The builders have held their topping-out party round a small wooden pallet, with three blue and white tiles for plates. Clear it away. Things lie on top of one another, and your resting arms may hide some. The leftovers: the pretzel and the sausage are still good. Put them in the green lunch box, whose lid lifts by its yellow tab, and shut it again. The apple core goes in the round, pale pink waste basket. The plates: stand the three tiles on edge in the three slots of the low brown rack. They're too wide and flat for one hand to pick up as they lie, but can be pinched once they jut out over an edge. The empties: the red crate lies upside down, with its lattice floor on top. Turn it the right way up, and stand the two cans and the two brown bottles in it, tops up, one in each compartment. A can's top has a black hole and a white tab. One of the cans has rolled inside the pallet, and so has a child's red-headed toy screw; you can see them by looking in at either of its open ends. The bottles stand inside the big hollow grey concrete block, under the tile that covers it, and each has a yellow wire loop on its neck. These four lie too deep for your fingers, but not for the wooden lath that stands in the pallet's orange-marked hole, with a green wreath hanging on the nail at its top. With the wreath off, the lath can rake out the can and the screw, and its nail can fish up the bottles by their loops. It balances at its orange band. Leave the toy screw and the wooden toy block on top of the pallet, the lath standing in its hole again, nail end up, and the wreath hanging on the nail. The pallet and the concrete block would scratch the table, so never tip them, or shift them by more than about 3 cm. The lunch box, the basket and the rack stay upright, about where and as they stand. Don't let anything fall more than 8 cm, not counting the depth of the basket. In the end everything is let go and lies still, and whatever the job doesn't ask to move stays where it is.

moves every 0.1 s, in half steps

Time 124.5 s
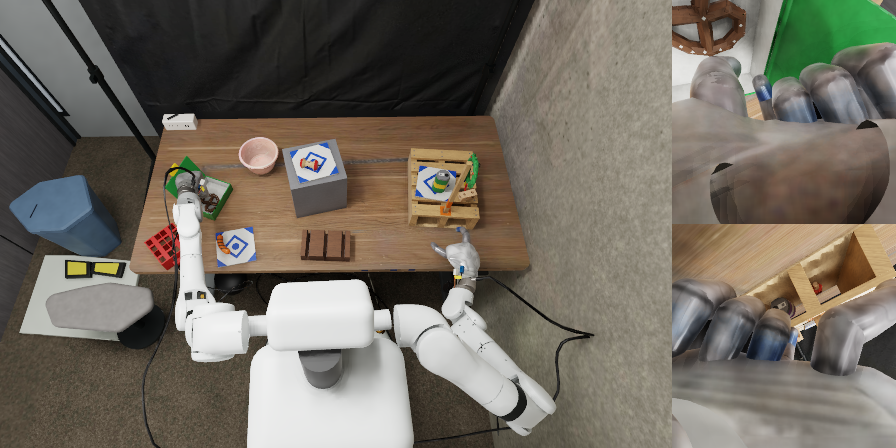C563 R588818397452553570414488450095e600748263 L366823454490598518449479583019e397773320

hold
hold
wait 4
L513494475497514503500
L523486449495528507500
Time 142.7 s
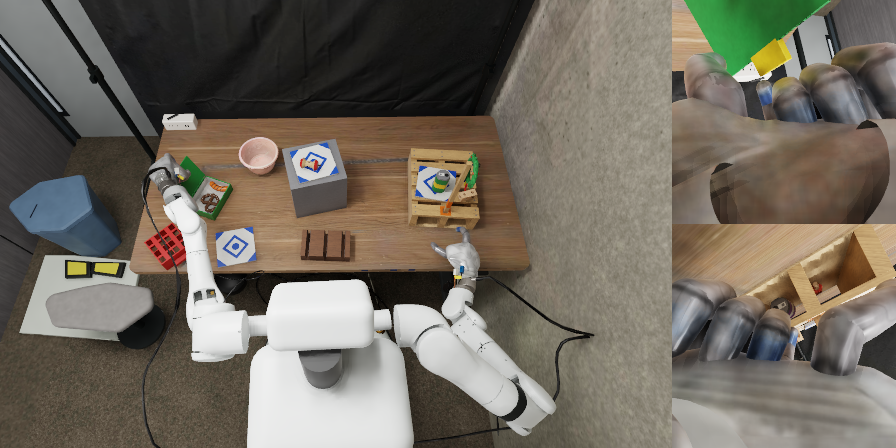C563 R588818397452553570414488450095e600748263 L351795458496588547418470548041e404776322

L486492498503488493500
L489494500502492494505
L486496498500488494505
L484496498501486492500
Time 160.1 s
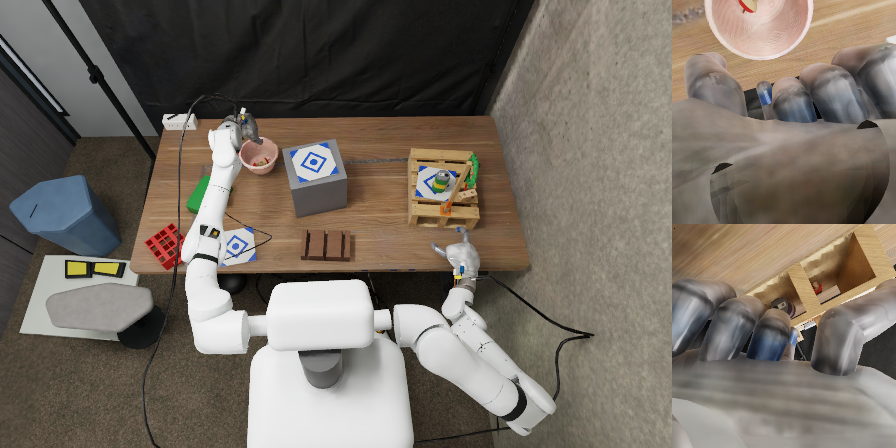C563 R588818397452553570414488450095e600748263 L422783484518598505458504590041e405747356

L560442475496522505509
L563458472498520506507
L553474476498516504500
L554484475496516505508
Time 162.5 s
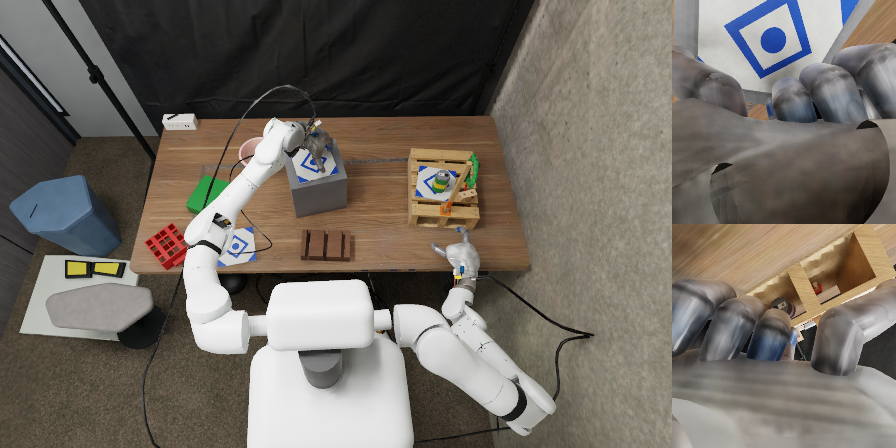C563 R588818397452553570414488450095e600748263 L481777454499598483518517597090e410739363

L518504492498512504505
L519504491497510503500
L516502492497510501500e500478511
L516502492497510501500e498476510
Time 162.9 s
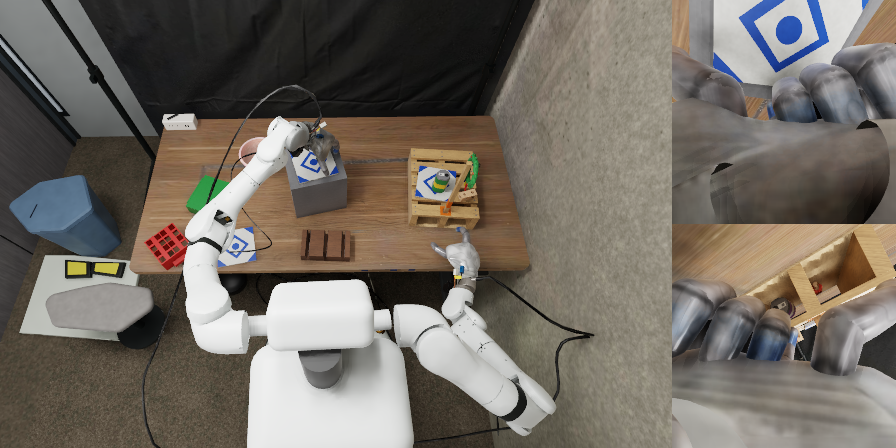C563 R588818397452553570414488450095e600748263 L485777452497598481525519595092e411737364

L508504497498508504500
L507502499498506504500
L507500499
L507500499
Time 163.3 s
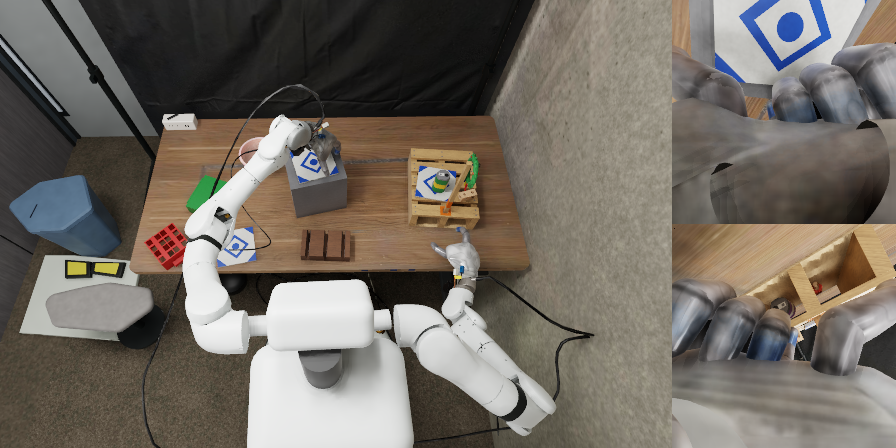C563 R588818397452553570414488450095e600748263 L486778452494598481527520594092e411735365

L503500497
L503502497
L503500497
L503500497
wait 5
L500506500
L500512500
L500512500
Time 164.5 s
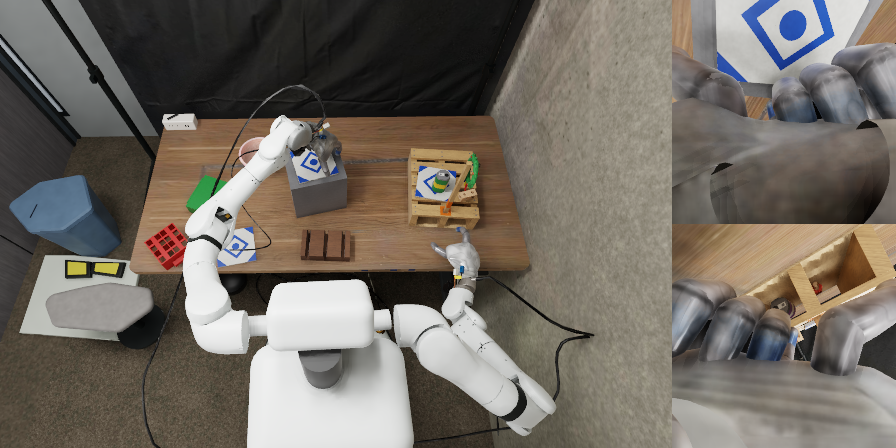C563 R588818397452553570414488450095e600748263 L486778451494598480528520594092e411735365

L500514500
L500516500
L500514500e491494501
L498514499e491492501
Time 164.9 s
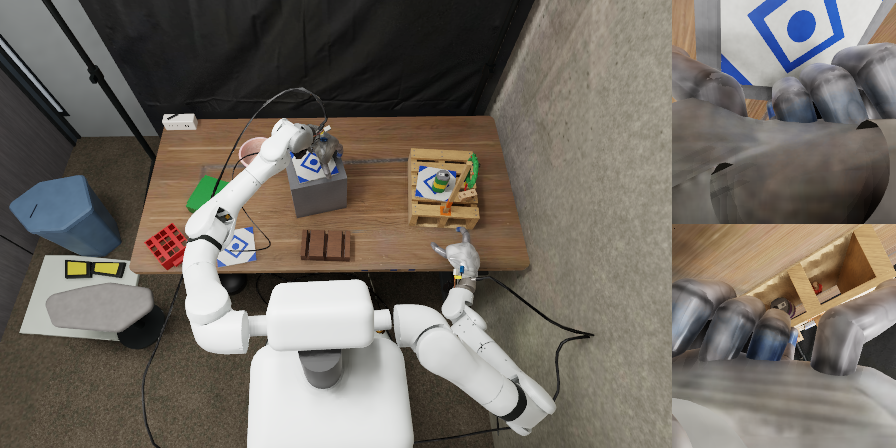C563 R588818397452553570414488450095e600748263 L487781451495598480528521594092e411735365

L492512503
L494508504
L497508503
L497510503
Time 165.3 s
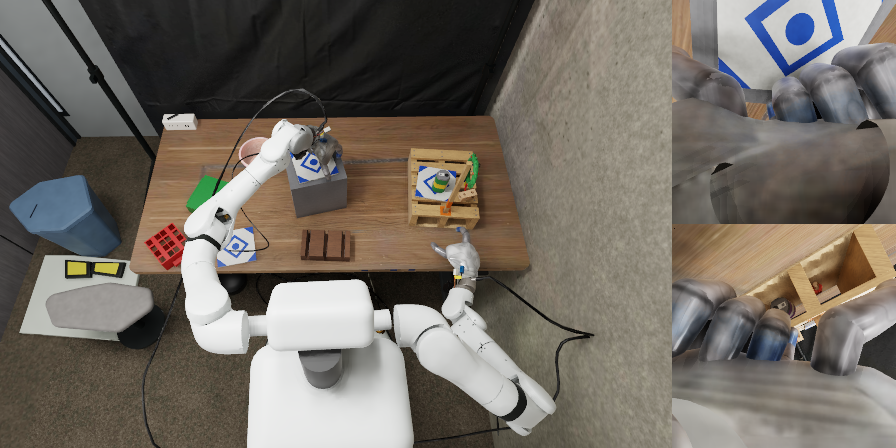C563 R588818397452553570414488450095e600748263 L487782451494598480528520594092e411735365

L497512501
L497512501
L497512501
L497512501
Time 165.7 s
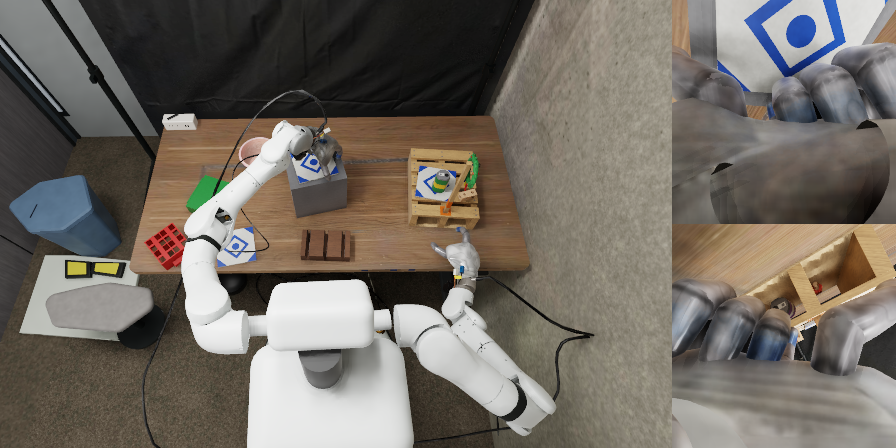C563 R588818397452553570414488450095e600748263 L487783451494598480528520594092e411735365

L500500500
hold
hold
hold
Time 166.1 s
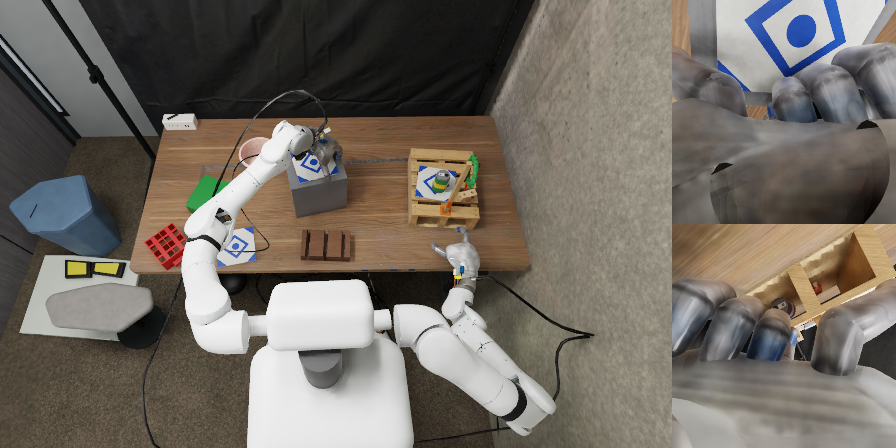C563 R588818397452553570414488450095e600748263 L487783451494598480528521594092e410735364

hold
L494504500
L487508499
L472506495
L458506491
L448506489
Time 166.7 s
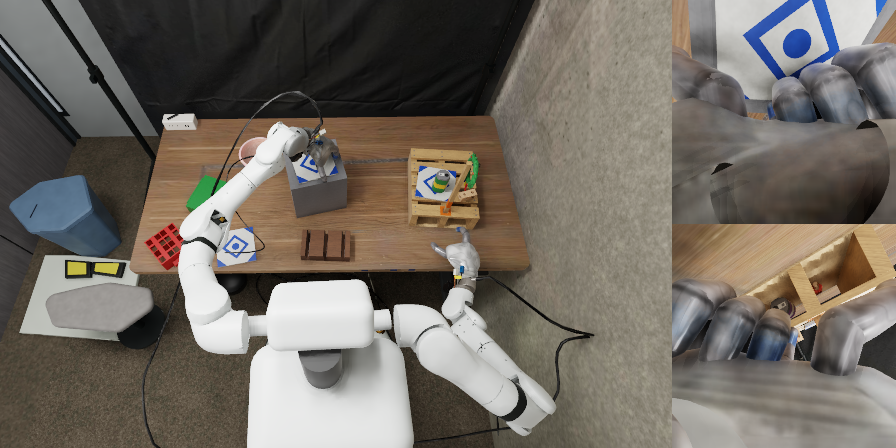C563 R588818397452553570414488450095e600748263 L484783450494598481528520594093e408736363

L448506489
L448506489
L449508488
L451506488e457492482
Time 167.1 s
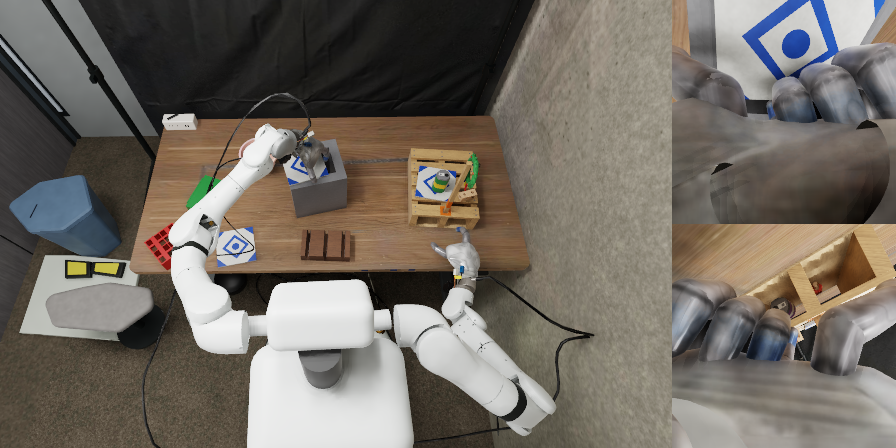C563 R588818397452553570414488450095e600748263 L474783448495598481528520594093e400737360

L453504489e459490483
L451504493
L456504492
L472506495
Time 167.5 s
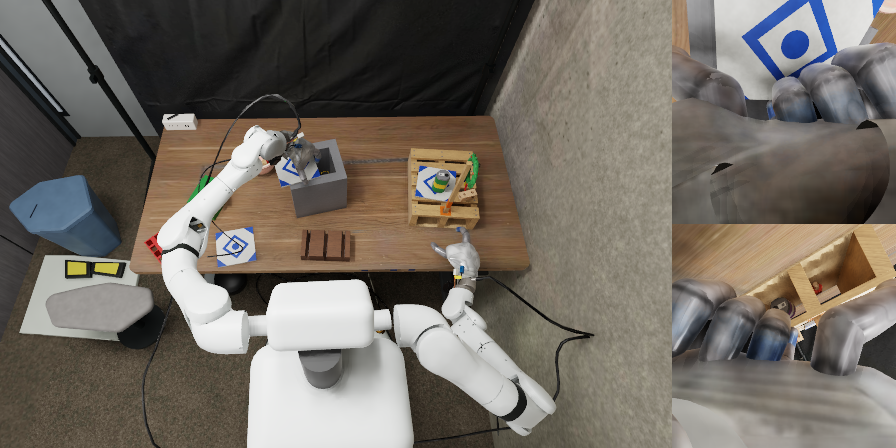C563 R588818397452553570414488450095e600748263 L467783447495598481528520594093e395735357

L484506496
L497476497
L503446499
L505452504
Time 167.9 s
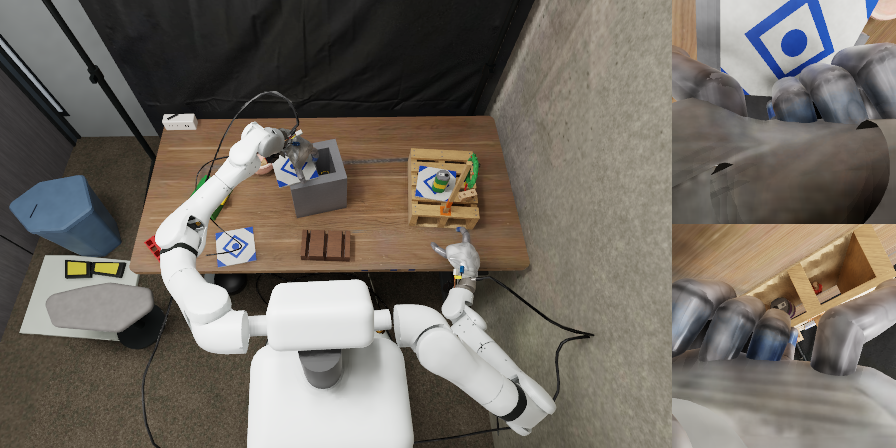C563 R588818397452553570414488450095e600748263 L466778446494598479527522594093e394734358

L506470507
L502494501
hold
hold
L490474509492490492500
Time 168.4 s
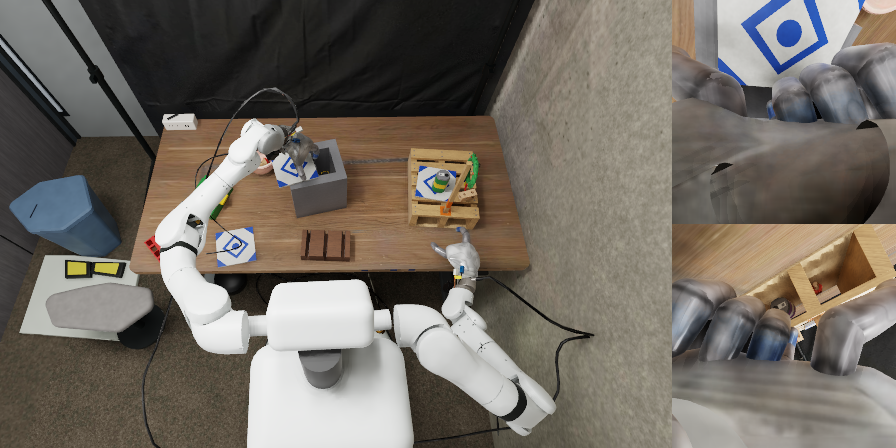C563 R588818397452553570414488450095e600748263 L467776446494598480528521594093e394733358

L478450517482478486500
L468432530481470483493
L470430531481470483493
L471442523481470483493e498450514
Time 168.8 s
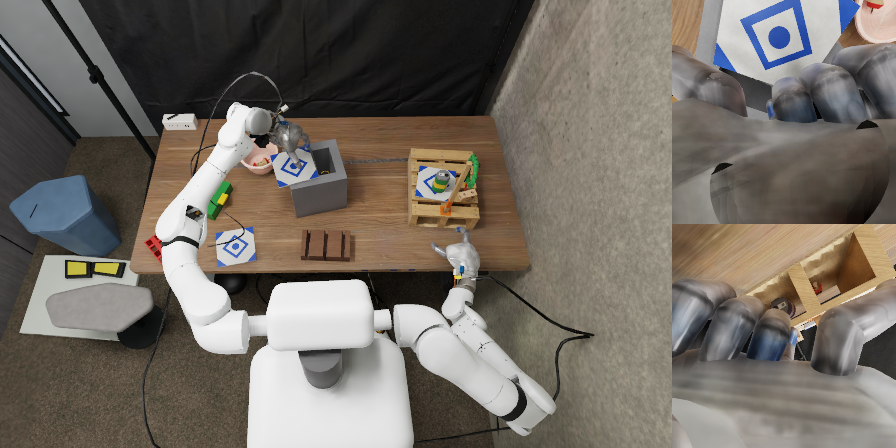C563 R588818397452553570414488450095e600748263 L462767449509594466514533593088e396728361

L471450518481470483500e492448510
L458460517481470488495
L460464514479470487500
L466470510480470485500
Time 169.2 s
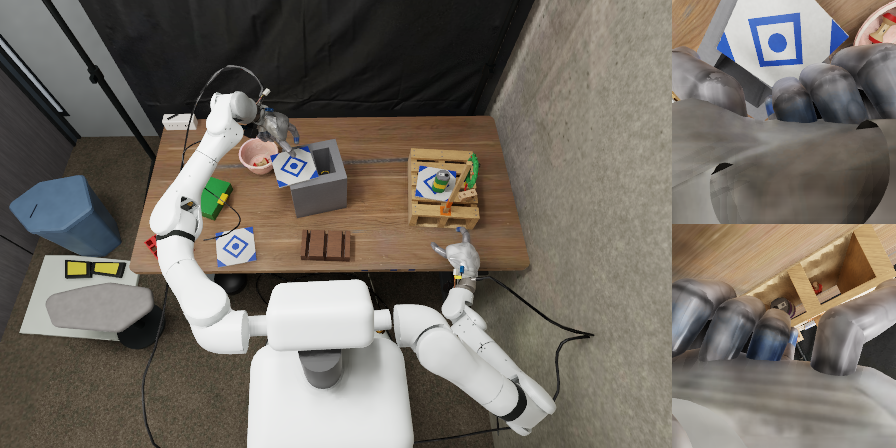C563 R588818397452553570414488450095e600748263 L456758451529584455498547588080e395720363

L468470509481470483500e487468499
L467474506481470483493e484464498
L455478510481468488493
L456482506481468488493
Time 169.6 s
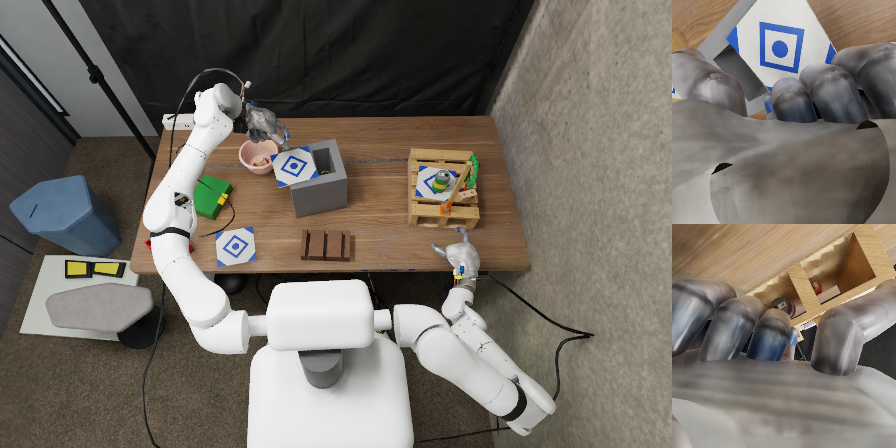C563 R588818397452553570414488450095e600748263 L450754452548573452487561579071e393715362

L465484501480470485500
L465482501481470483495e485472494
L464482503479470483500e483468493
L453490504480468490495
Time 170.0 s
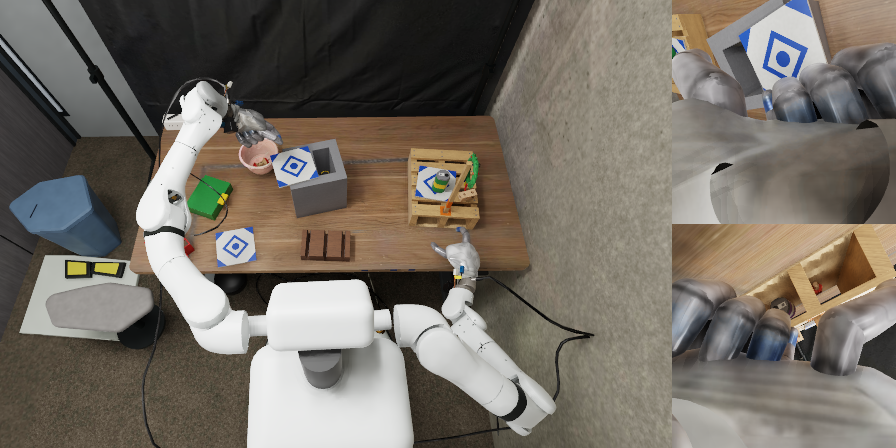C563 R588818397452553570414488450095e600748263 L445751451566559453480573565063e391711361

L460492503479468487500
L468498500478470485500
L467500501480470485500e490484494
L470506500480470485493e488484493
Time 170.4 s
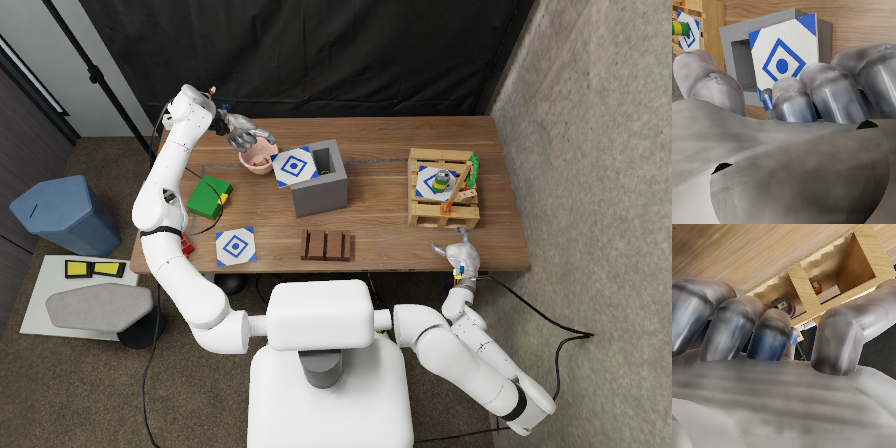C563 R588818397452553570414488450095e600748263 L440750451581543460478585548058e390710361

L462514502479470487493
L467522501478470485495
L474530500478470485500
L478544500478472485495
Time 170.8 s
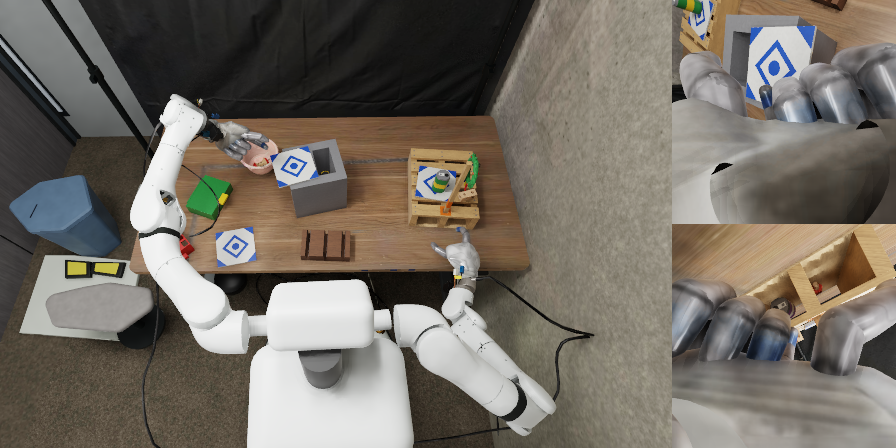C563 R588818397452553570414488450095e600748263 L435754451591529472479593531048e389711360

L481550499477472482500e495516496
L488566497477472482500e497522497
L484580498479474489500
L486562496484482491500
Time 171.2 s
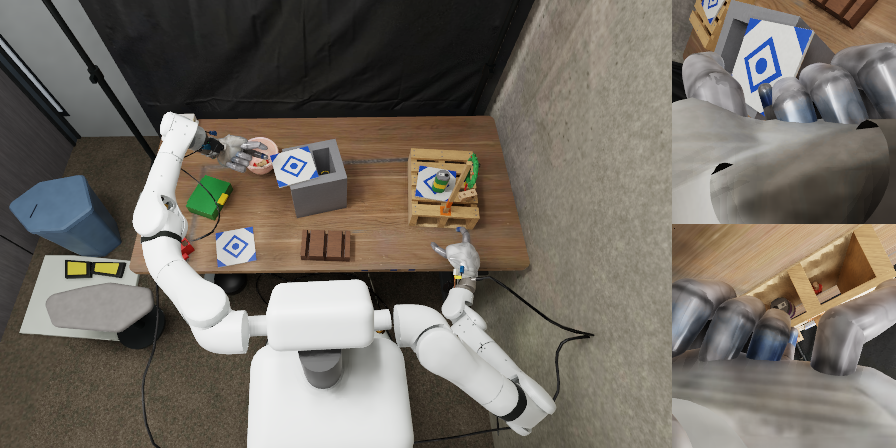C563 R588818397452553570414488450095e600748263 L433766450598516486486598514045e389716359

L496560498485486489493
L500562500486484488493
L501568498485484489500
L499546497490490494500
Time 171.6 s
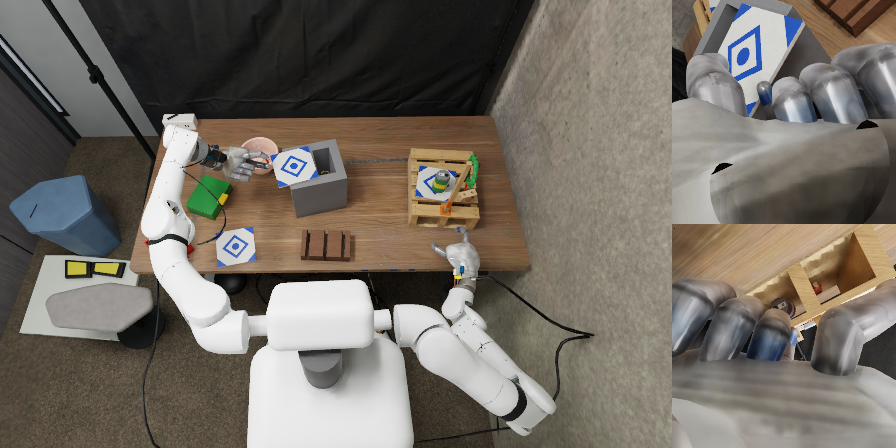C563 R588818397452553570414488450095e600748263 L433777450600508494492600504037e391722360

L501536498492492492500
L502532501494490493500
L498536499493490495500
L499530497493492495500e504502502
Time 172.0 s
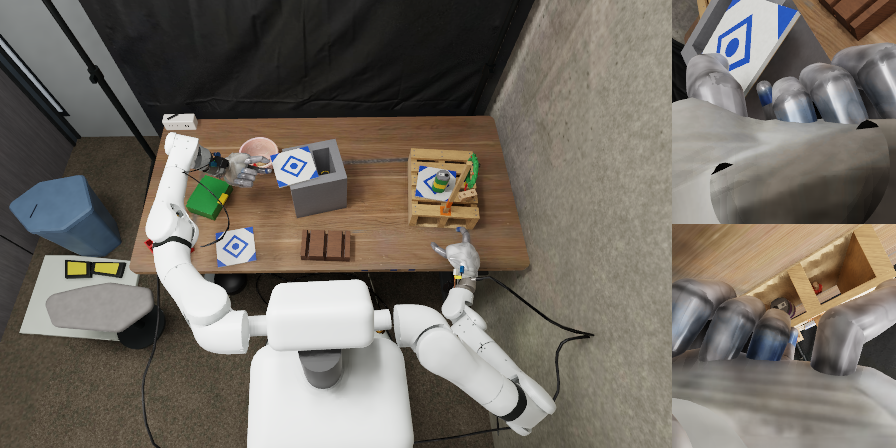C563 R588818397452553570414488450095e600748263 L434782450600502500498600499037e392725360

L500522500495494496500e503496503
L487524499495496502500
L488518502496496500500
L497516501496496498500
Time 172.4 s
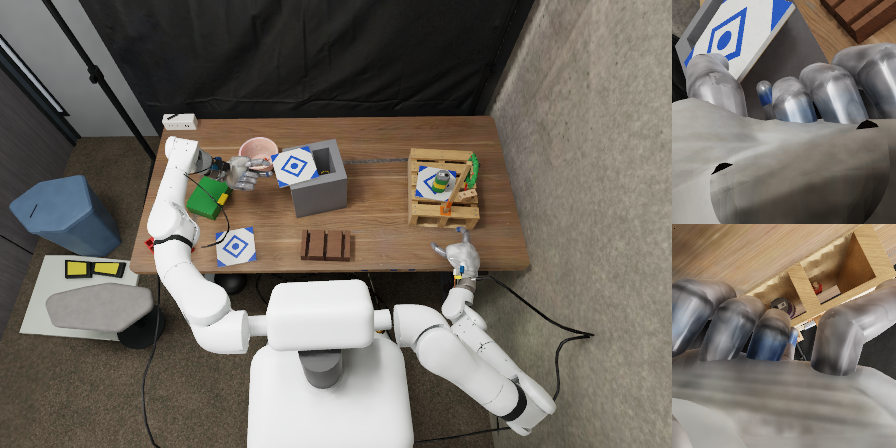C563 R588818397452553570414488450095e600748263 L434786450600501502499600496037e393725360

L499518502497496497500
L498516499
L498510499
L498506499
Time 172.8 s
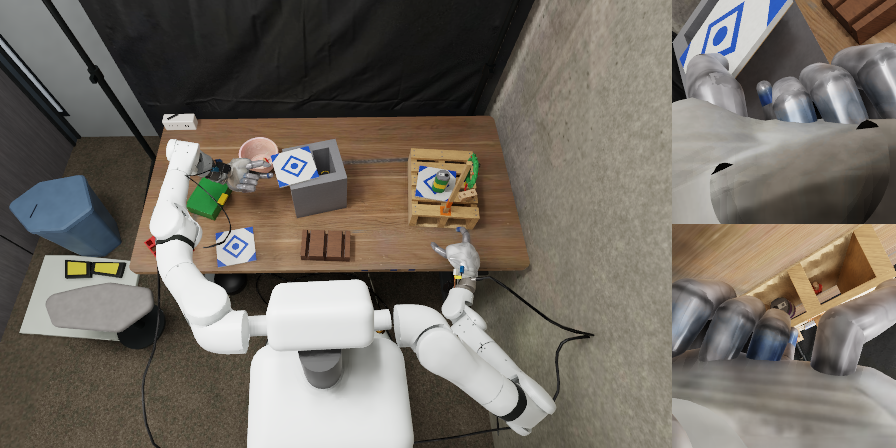C563 R588818397452553570414488450095e600748263 L434788450600499504501600495037e394726361

hold
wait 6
L514500504
L528500505
L542498504
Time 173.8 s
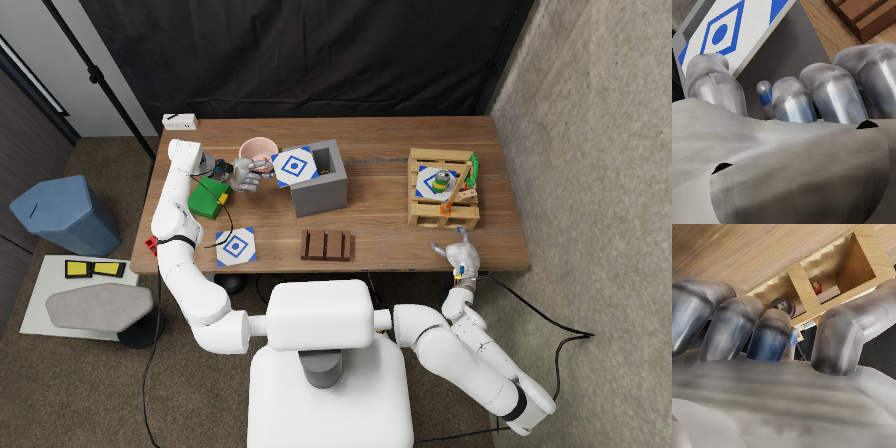C563 R588818397452553570414488450095e600748263 L436789451600500504500600495037e395726361

L544498503
L542498504
L542498504
L527496503500500500463
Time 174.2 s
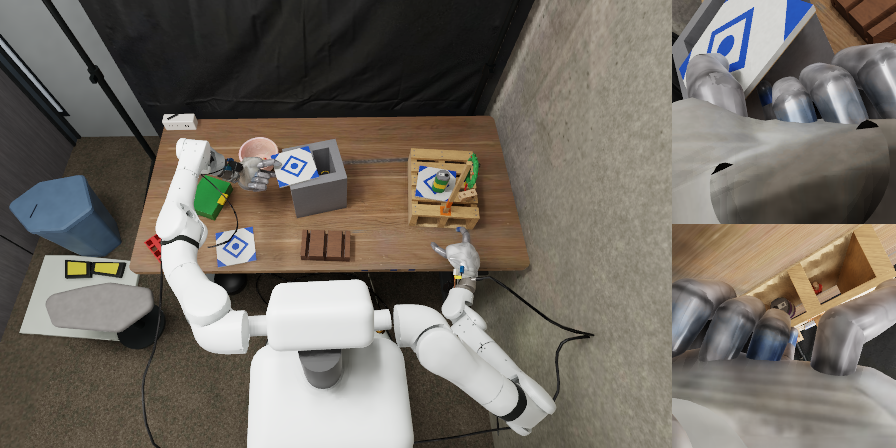C563 R588818397452553570414488450095e600748263 L444789452600500504500600495022e396728361

L513496499500500500463
L503498499500500500493
Le497492501
Le497490501
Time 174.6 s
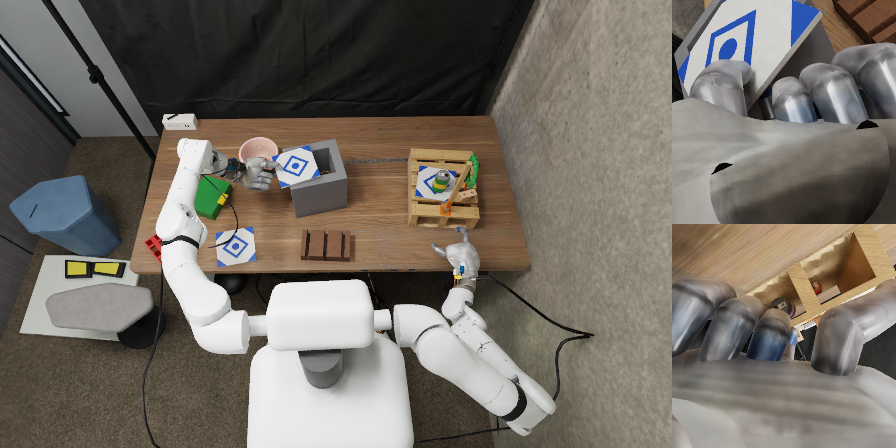C563 R588818397452553570414488450095e600748263 L446788452600499504501600495004e396728361

L491502501
L496500500
L500500500
L498484499
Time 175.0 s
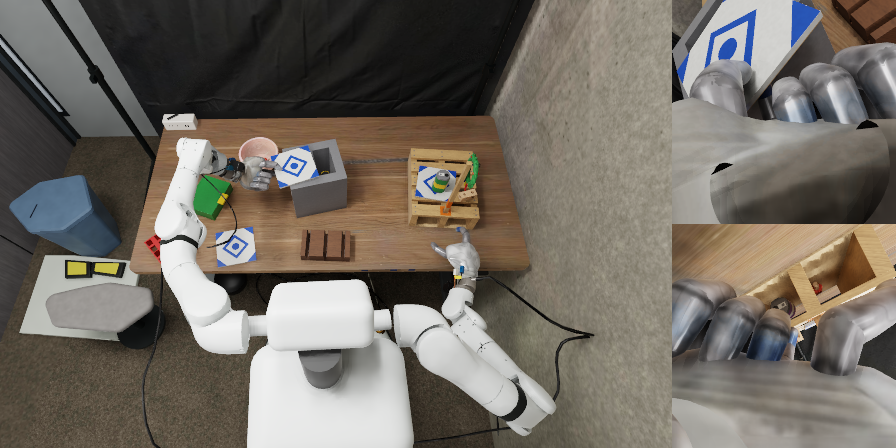C563 R588818397452553570414488450095e600748263 L445788452600501504500600494004e396727361

L496470498
L496458500
L499452502
L501466503
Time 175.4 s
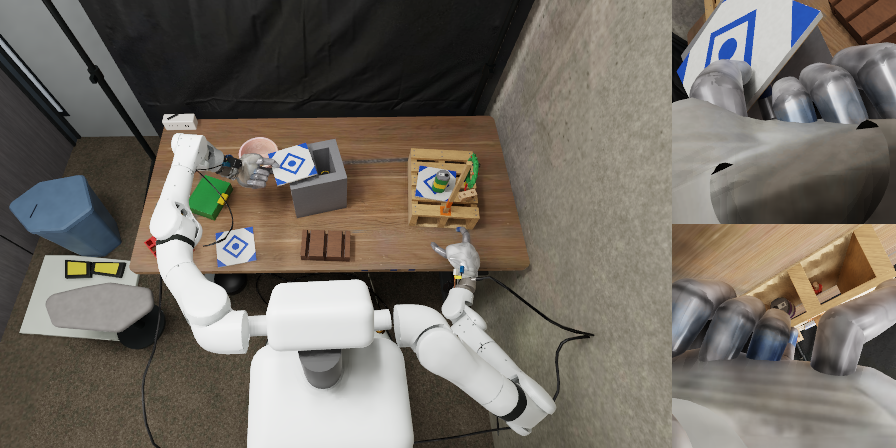C563 R588818397452553570414488450095e600748263 L443783451600501505499600494004e394725361

L503480503
L506490502
L506492502
L506492502
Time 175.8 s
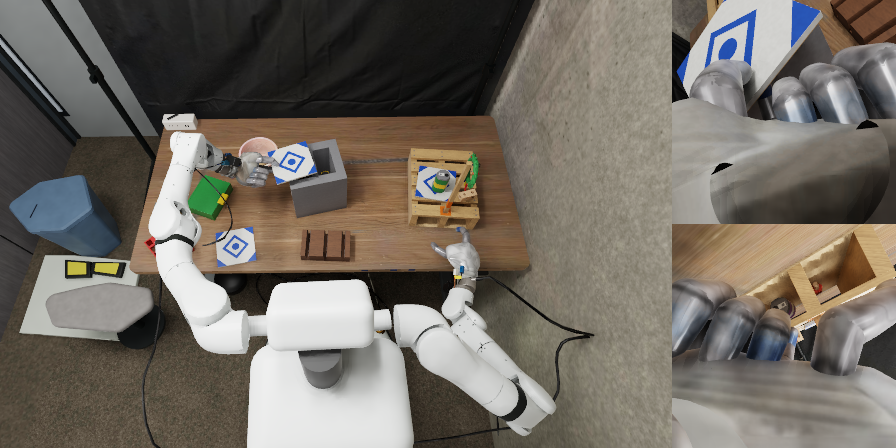C563 R588818397452553570414488450095e600748263 L443782451600501505500600494004e394724361

L504494500
hold
hold
hold
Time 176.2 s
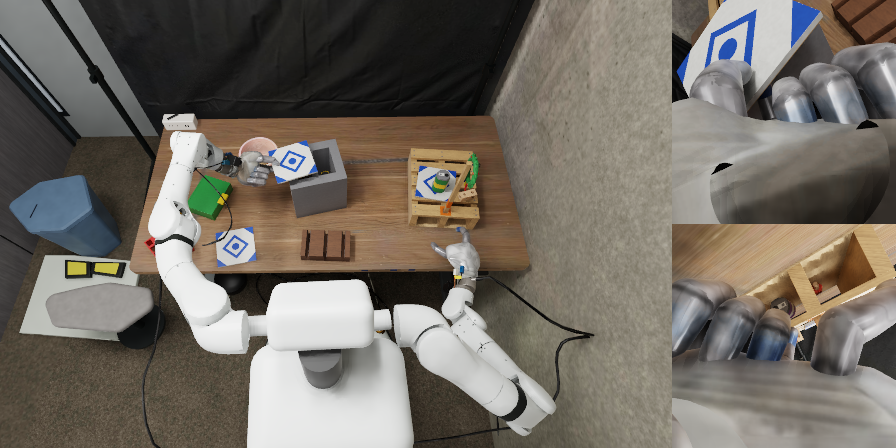C563 R588818397452553570414488450095e600748263 L444781451600500504500600495004e393725360

hold
L506496492514506504499
L513492484528514510499
L514490476535518510499
L514492471535518510499
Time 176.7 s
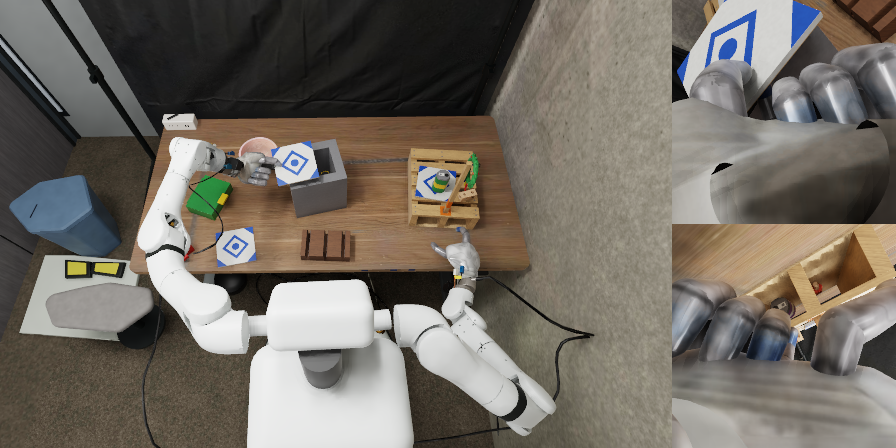C563 R588818397452553570414488450095e600748263 L446779449600506496494599514004e385729353

L514492471535516510499e448508448
L514492471534516512499e453502450
L510498472535516515499
L513496473534518512499
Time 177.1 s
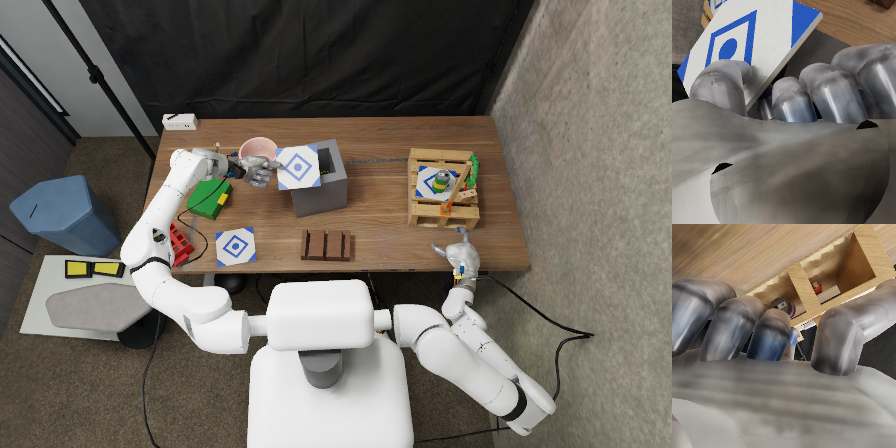C563 R588818397452553570414488450095e600748263 L449776445598515489490593537004e377730345

L516492472534518512499
L516490472534518512499
L516492472534516512499
L516492472535516510499
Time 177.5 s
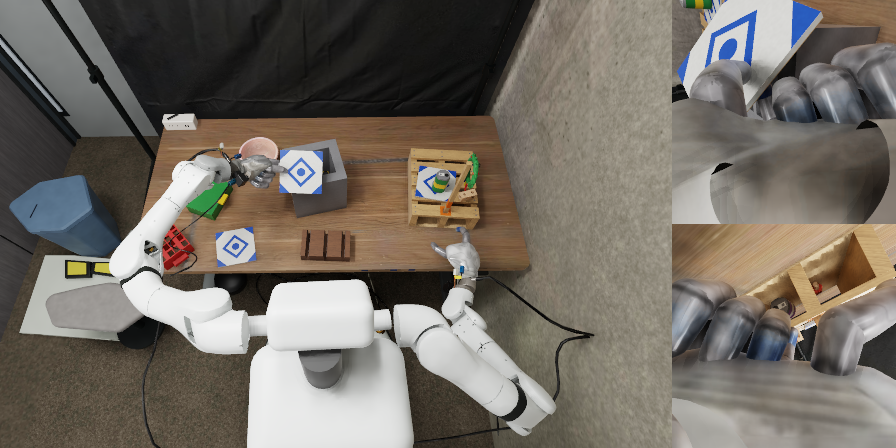C563 R588818397452553570414488450095e600748263 L453773440594528482489577562004e372731337

L518492473535518510499
L516492472534518512499
L518492473534516512499
L518492473534516512499
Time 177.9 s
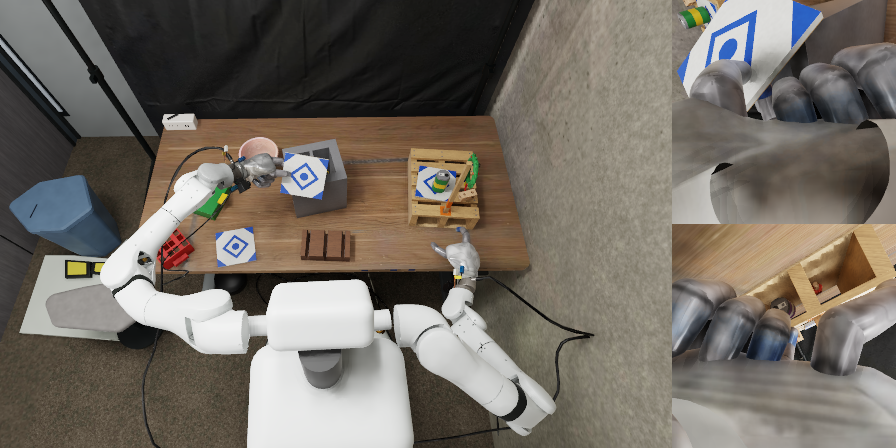C563 R588818397452553570414488450095e600748263 L455771436590540480491561579004e368731331

L518494473532518511499
L518494473532518511499
L518498473532518511499
L518500473532520511499
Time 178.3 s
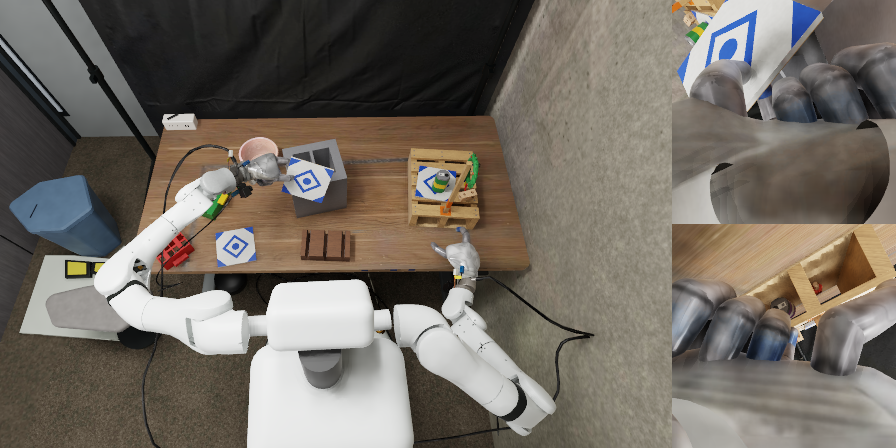C563 R588818397452553570414488450095e600748263 L459769431582554480499536593004e366730326

L518502473530522510499
L517502475528520510499
L517504475528522511499
L517506475528522511499
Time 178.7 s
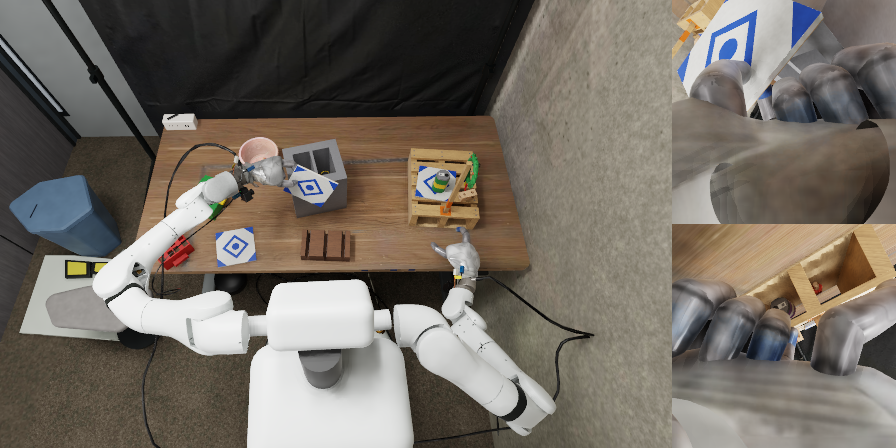C563 R588818397452553570414488450095e600748263 L462768427575563481510517598004e366731324

L516508476528524511499e504520495
L516510476528524511499e507522499
L517508479526524511499
L519508480526524511499
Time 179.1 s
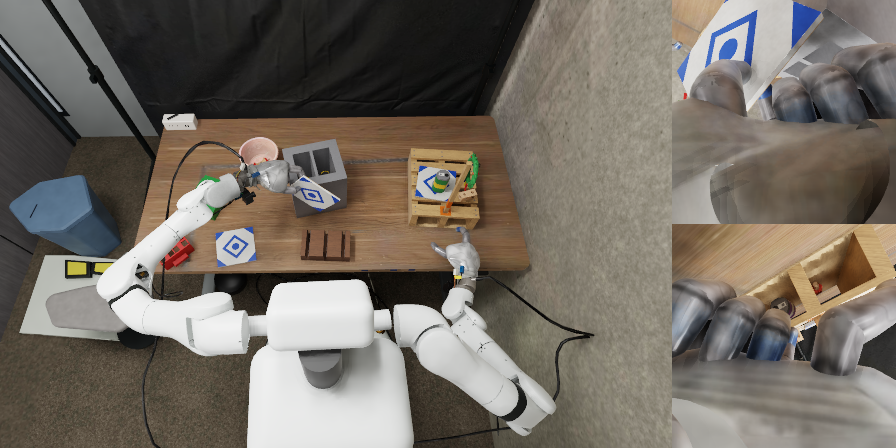C563 R588818397452553570414488450095e600748263 L465770422565574483526499596004e366734324

L519510480525526513499
L519512480525528513499
L519514480522528514499
L518514482522528514499
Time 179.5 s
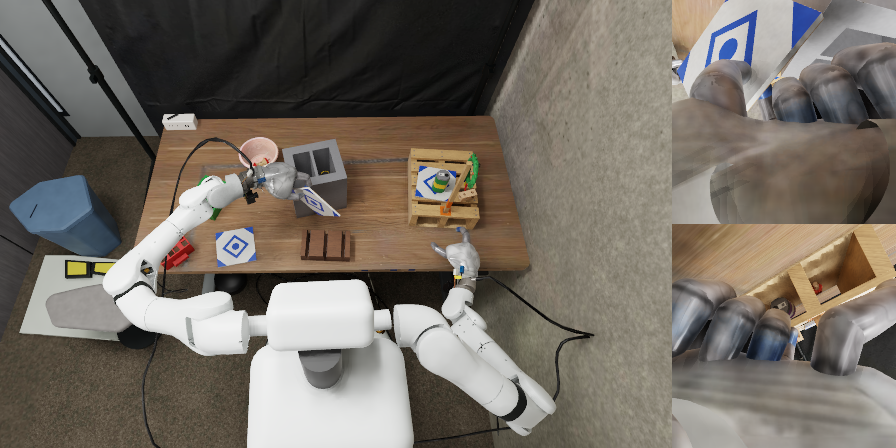C563 R588818397452553570414488450095e600748263 L469774417553584485548485587004e369736328

L520514482522528514499
L520514482522528514499
L521516481522530515499
L521516481524530516499
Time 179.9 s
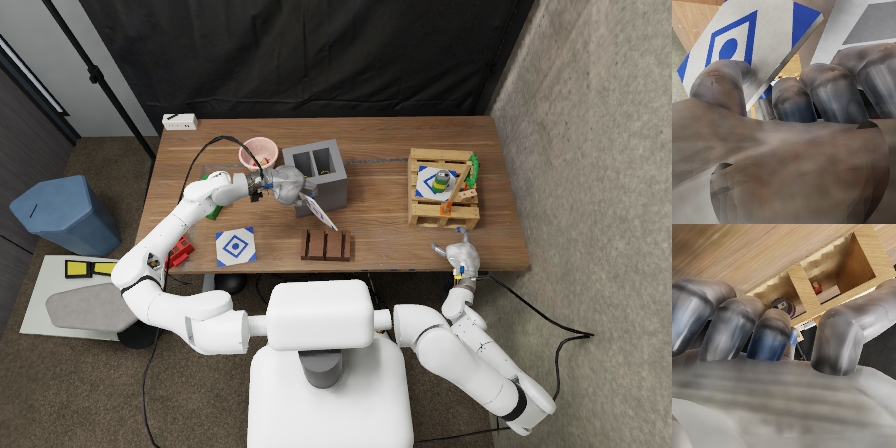C563 R588818397452553570414488450095e600748263 L472778413540591490566479572004e372737333

L521514481524530514499
L523512481522530514499
L523514481522528515499
L523512481522530515499
